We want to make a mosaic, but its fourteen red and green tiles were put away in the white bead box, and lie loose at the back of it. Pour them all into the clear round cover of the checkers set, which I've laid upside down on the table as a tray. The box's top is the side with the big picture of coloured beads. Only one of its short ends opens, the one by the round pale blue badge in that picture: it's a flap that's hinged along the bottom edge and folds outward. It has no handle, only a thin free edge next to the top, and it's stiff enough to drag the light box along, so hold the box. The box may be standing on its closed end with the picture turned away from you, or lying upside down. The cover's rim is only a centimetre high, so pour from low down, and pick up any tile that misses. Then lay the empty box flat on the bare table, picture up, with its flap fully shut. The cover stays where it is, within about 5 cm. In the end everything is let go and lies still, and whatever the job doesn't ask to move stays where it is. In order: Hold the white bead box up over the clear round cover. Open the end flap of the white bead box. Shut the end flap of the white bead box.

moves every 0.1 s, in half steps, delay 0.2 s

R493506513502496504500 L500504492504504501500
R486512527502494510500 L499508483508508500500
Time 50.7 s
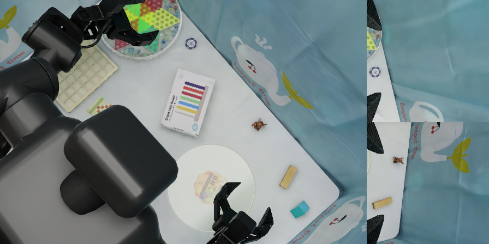C582 R552806250554556563576500435095e464737152 L484810372574558534542499409095e388761280

R476520546502490515491e556528486 L497520468513514501500e448468504
R471520561504486520491e573536489 L494526459516518501500e435460511
R475518556504482517492 L493528455513518504500
R478518556505484515489 L493530455513516504500
R474524560505486518492 L495524455517518502500e459470512
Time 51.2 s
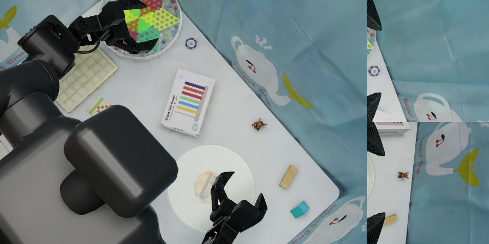C582 R546811261539562568581513442086e473743152 L484813365578554531531510405095e381756280

R473524565504486520494e558544523 L493528455516518501500e458468519
R476522565504486520490e563544526 L492530452516520504500
R477522563505484518492 L492530452516520504500
R474522563505484518494 L497526453516520501500
R474524563504484520491 L494526456517518502500
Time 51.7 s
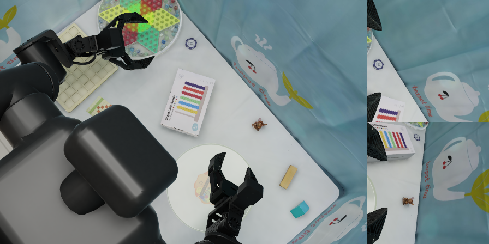C582 R538818275518565574583530454074e485753159 L483817355583549527515526405095e374750282

R473522568505484521492 L495526455517518502500
R476522567506486520494 L495526455516518501500e488490516
R474522566505486521490e554530550 L494526456516518501500e489492520
R472524566505486521492e559526551 L495526455517520502500
R477524563504486517494 L495524455517520502500
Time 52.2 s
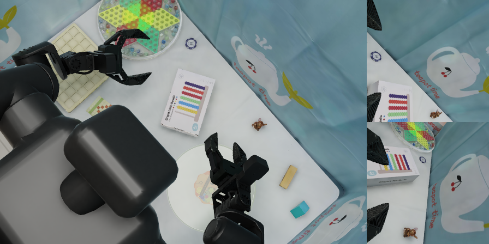C582 R529825291494563577581549467063e496762171 L483823344587546521499542409095e371748284

R474524560504484520490 L495522458518518501500
R472522566504484522492 L497522459518518501500
R477522563504486520494 L498522460516518501500
R486510542503492511500 L500512476508512500500
R490514532502494510493e538500527 L499512480508510500500
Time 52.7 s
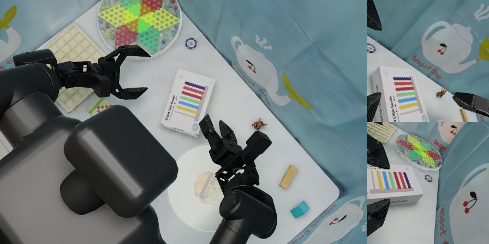C582 R521832306473558577574564479051e507767184 L482828333589544513484556419095e370748287

R486520527502492513493e544498529 L499512477511510500500
R492526523500490508495 L499512477510510501500
R495518520502492507500 L501508482507508501500
R494512519502494507500 L501506487506508500500
R495510514500496506500 L501506487504506498500
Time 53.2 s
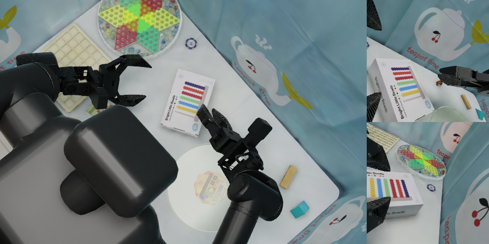C582 R518836312463553576569571485045e515767193 L482831328590543509478562425095e371748289

R495510512502498504500 L500506492506504500500
R498512509502496504500e525494512 L500506489504504501500
R496516504500496506500e529494513 L500504489503504500500
R503516503499496504500 L500504489504506498500
R499512501 L501504493
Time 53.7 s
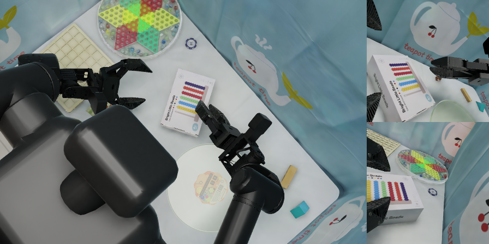C582 R517838315458550575566574488045e519767197 L482832326590542507475565429095e371748289

R500504503
hold
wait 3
R504522501 L500502500504506501500
R510544504 L503504500510510501500
R510560501 L507506501518516501500
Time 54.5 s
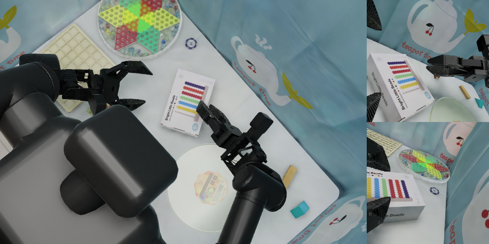C582 R518841315456550575565575489045e521766201 L482833324590542505472567431095e371749291

R509564502 L510508498524522500500
R503554503 L510508501524526500500
R500542503 L510508501524526500500
R501528501e515494525 L510508504525524499500
R501522499e516492518 L510508501523524499500
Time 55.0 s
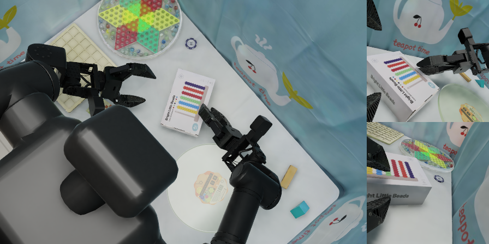C582 R519855315456550575565575488045e522766208 L483835324590543496460579453095e373750298

R507520493 L510508501524524500500
R509522490 L511508502525524499500
R511522488 L511506500524526500500
R511522488496500496495 L511508500524526500500
R512522487496500496504 L513506501525524499500
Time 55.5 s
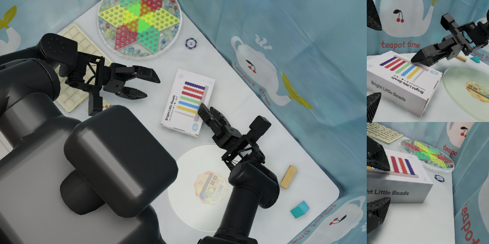C582 R519857316455547576564577491047e524765212 L485838324588546485452586482095e376750307

R512520487494502495500 L514506499523524499500
R516520485493502496500 L513504501523524499500
R519518482493502496500e520494494 L513504501523522499500
R526518481494502495500e522492493 L508502500514514499500
R532518477494500495500 L508498500504506498500
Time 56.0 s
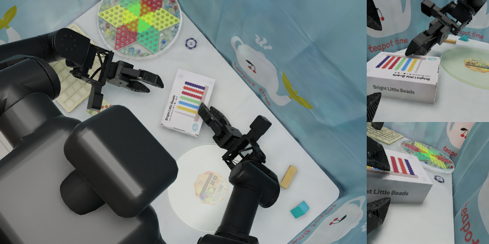C582 R519857317454546576563577491046e525765213 L487841324583550477451586511095e379750314

R536520476494502495500 L503498500
R534522475493502496500
R532524475493502496500
R530526473491502495500
R529526472491502495500
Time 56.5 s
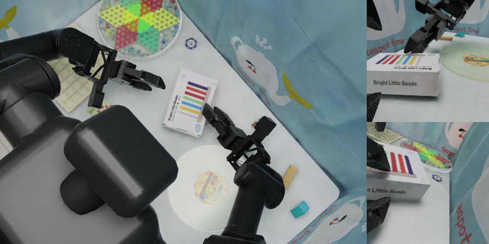C582 R523856316454546576563577492045e528764213 L488840324583550475452587514095e380750315

R529528472491502495500
R522528474493502496500
R515528475493502496500
R508528477493502496500
R505526477491502498500
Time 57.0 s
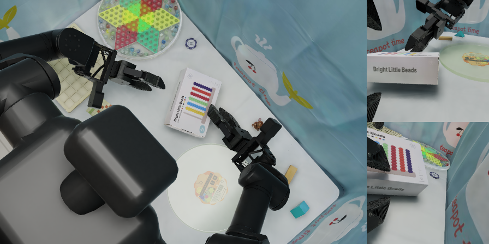C582 R526856315455546577564577492045e529763214 L488840324583550475452587514095e380750315

R505526477491502498500
R503526479491500498500
R503526479491500498500
R502526477493500496500
R501526479493500496500
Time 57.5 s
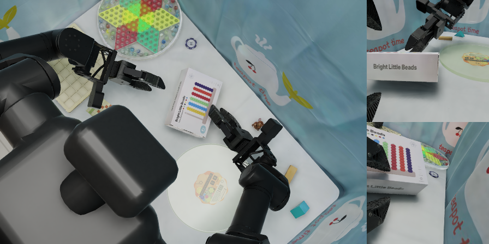C582 R527856315455546577564577492045e529763214 L488840324583550475452587514095e380750315

R501526479491500498500
R499526477491500498500
R499526477491500498500
R499526477491500498500
R499526477491500498500
R499526477491500498500 L504508501498502493494
R499526477491500498500 L507516501497502486494
R499526477491500498500 L531530496497500489491
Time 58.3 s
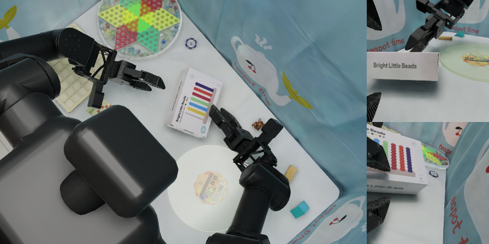C582 R527856315455546577564576492045e529763214 L488841323584548474454588514095e382752315

R499526477491500498500 L552538488497500492493
R499526477491500498500 L567532483497500494500
R499526477491500498500 L570530486
R499526477491500498500 L552516491
R499526477491500498500 L544514491
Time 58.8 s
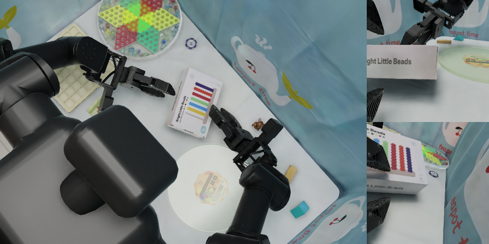C582 R527856315455546577564576492045e529763214 L499849320586542473459591512086e392759315

R499526477491500498500 L544520491
R499526477491500498500 L545516487
R499526477491500498500 L539512493
R499526477491500498500e510496493 L522508496
R499526477491500498500e511496491 L513502498
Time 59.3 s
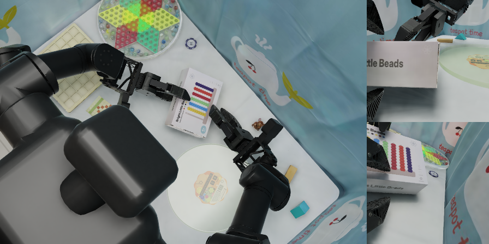C582 R527856315455546577564576492045e530763214 L508853317586542473460591512086e400763314

R503526476491500495500 L506502500501500499460
R505526477493500496500 L506500500501500499460
R503526476491500498500 L506500500500500500460
R499526477491500498500 L506498500500498500460
R495520482493500499500 L507494501499498499460
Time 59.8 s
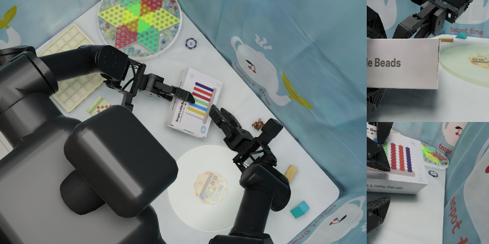C582 R528857315456547576565576491045e531762214 L509854317586543473459590513058e402764313

R495520482493500499500 L508494500500500497460
R495520482493500499500 L507494501500500497460
R499510480 L507494501
R506502479 L507494501
R520478472 L507492501
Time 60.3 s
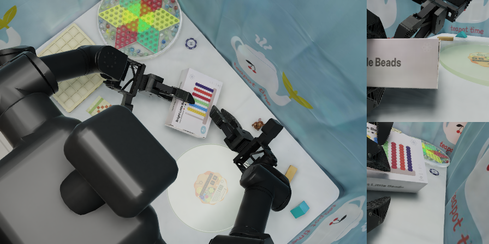C582 R528857314456548576565575490044e532762212 L509854317586543473459590513058e402764313

R531458472 L503490506
R531430472496502496490 L496476504500498503490
R523412475495502493490 L489466500499498507490
R506396473497500492488 L490444499491496513490
R497392470493502490493 L494428500484492518490
